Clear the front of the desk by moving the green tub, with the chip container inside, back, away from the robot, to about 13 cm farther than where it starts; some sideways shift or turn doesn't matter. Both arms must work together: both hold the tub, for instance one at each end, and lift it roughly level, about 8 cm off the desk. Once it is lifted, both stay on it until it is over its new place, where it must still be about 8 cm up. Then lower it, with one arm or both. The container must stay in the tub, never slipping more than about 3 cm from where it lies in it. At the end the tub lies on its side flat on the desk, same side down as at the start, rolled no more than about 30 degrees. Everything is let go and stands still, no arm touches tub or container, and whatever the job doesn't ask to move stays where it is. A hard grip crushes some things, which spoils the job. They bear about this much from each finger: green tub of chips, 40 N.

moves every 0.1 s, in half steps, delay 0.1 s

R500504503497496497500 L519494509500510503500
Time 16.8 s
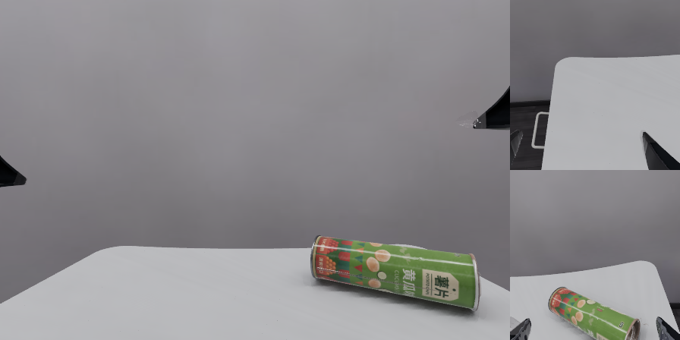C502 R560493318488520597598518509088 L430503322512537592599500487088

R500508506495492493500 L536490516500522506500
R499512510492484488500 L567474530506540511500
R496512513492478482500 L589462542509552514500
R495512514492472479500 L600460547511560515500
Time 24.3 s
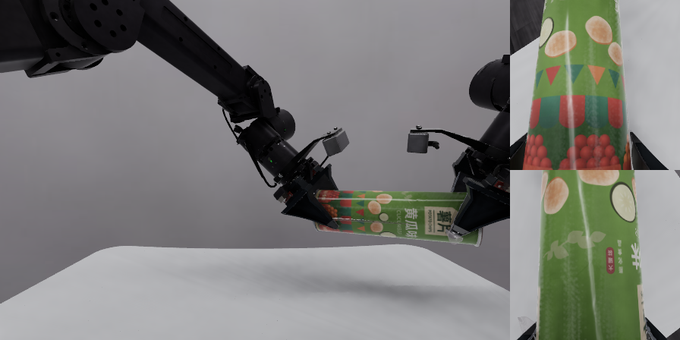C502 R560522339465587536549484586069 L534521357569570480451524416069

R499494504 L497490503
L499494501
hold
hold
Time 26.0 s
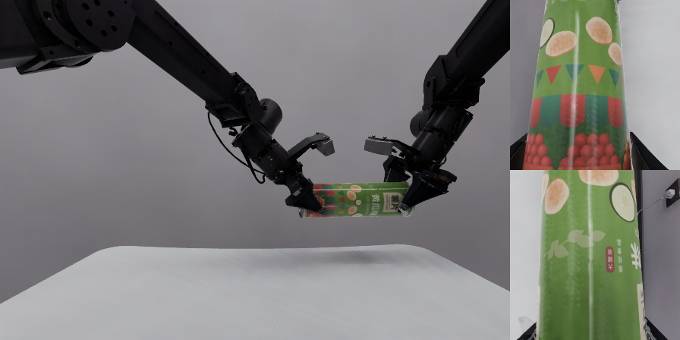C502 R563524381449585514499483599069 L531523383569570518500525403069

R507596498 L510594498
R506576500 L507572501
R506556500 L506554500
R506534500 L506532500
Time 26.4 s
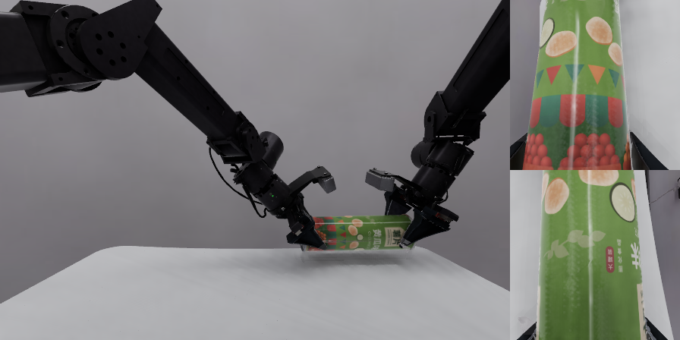C502 R563539380449585513499484599069 L531537382569570518500524403069

R506526500 L506524500
R504520498 L506516500
R505516497 L504512498
R504512496497500497520 L504510498500500500520
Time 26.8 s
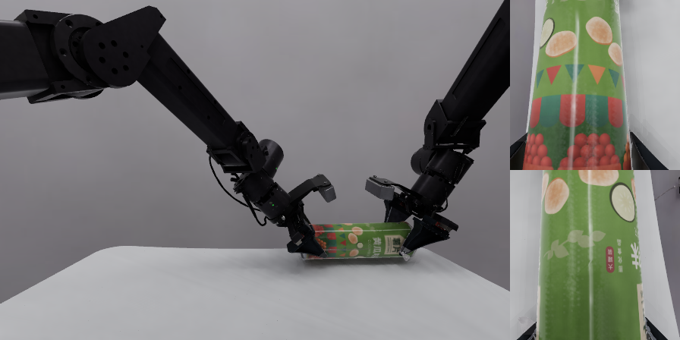C502 R563542380449585514499483599069 L532540382569570518501525403069

R505510497497500497520 L504508498500500500520
R503510494496502499513 L507508495500502500514
R500510492 L512506492
R497510492 L515504489
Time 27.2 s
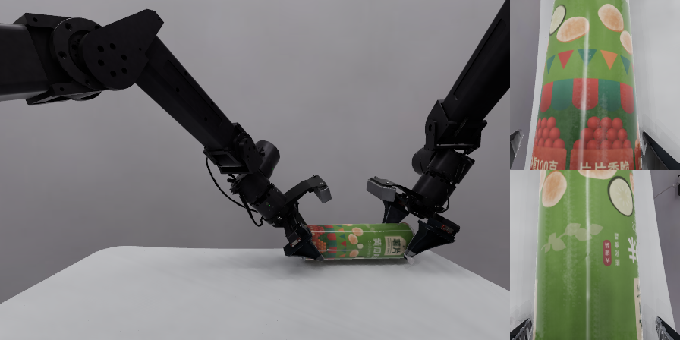C502 R564542381450586514498482598087 L530541384569570519502524403088

R497506495 L511502494
R498504496 L504500498
hold
hold
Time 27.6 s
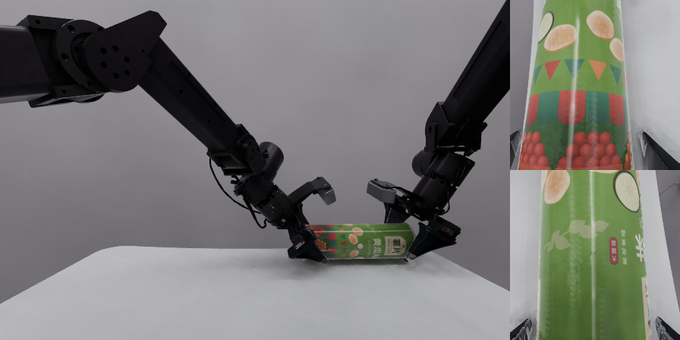C502 R564543380450586513499484599087 L531542383569570518501524403088

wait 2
R504486498 L491486498
R510472495 L483472492
R519446493 L470442489
R529422494 L464416489
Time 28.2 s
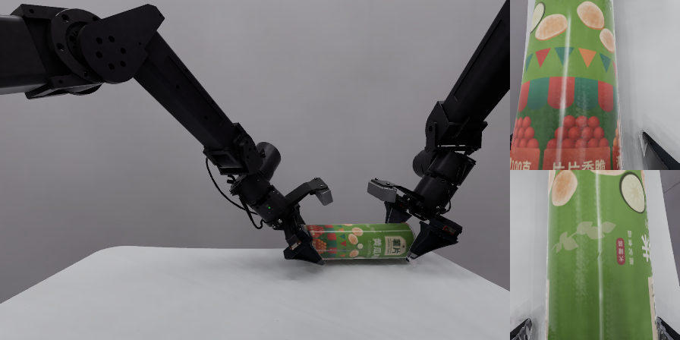C502 R565542378450586512499486599087 L529541381568571517501522403088

R536404492 L454404486
R536400489 L448404480
R522432490 L467438486
R507468495 L490472493
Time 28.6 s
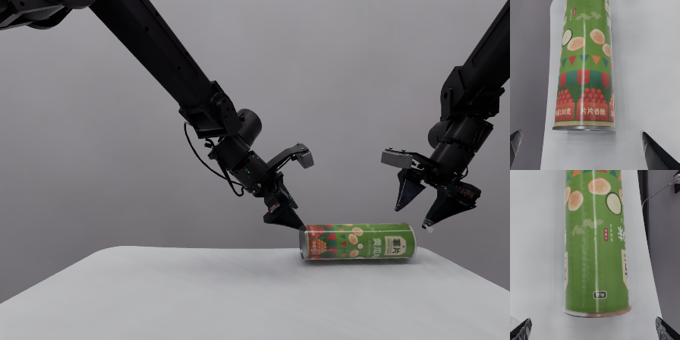C502 R572525377451586513500485599087 L520522379570569519502525403088

R497492497 L500500492
R496492502 L501502493
R499494501 L500500494
R499492501 L501498496
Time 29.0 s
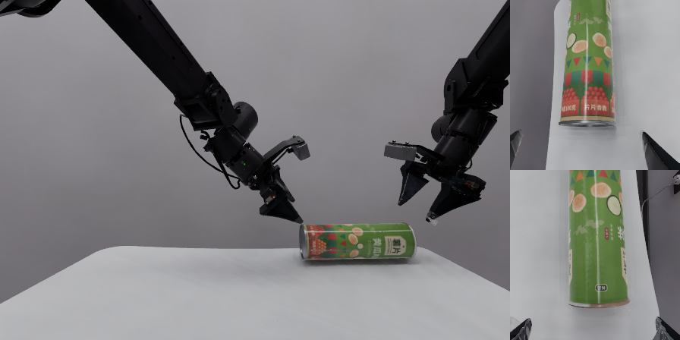C502 R572525377451586513499485599087 L520523378569570519501525403088

R499492501
R499494501
R499494501
hold
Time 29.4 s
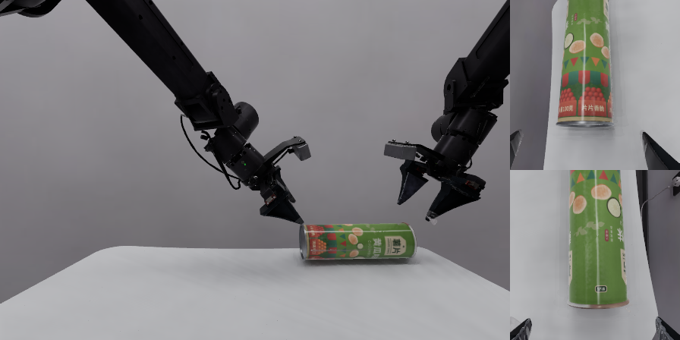C502 R571524377451586513499484599087 L520523378569570518501524403088

hold
hold
hold
hold
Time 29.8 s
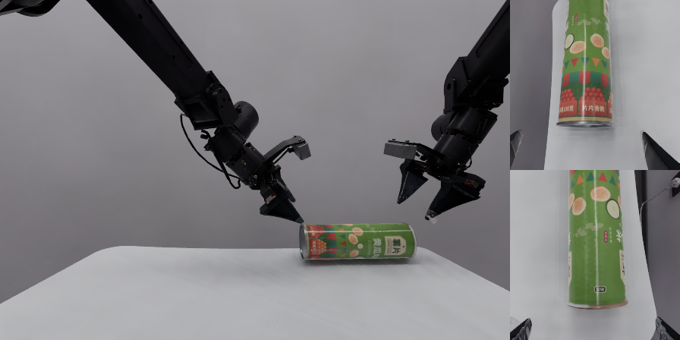C502 R571524377450586513499484599087 L520523378569570518501524403088

hold
hold
hold
hold
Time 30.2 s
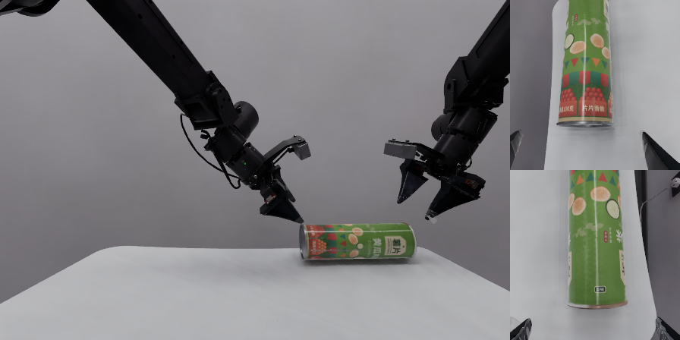C502 R571524377450586513499484599087 L520523378569570518501524403088

hold
hold
hold
hold
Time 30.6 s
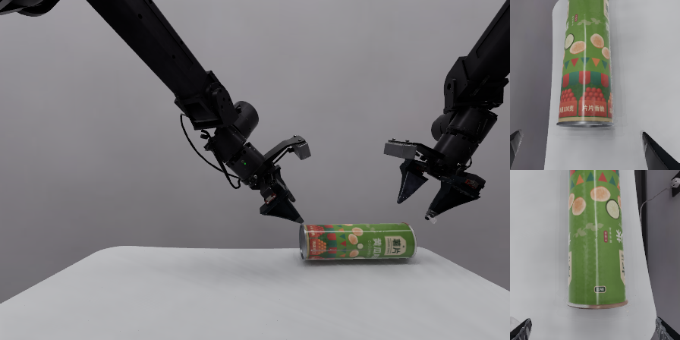C502 R571524377450586513499484599087 L520522378569570518501524403088

hold
hold
hold
hold
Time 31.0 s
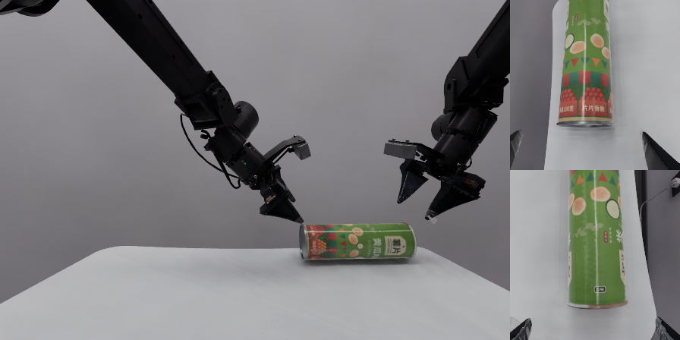C502 R571524377450586513499484599087 L520522378569570518501524403088

done
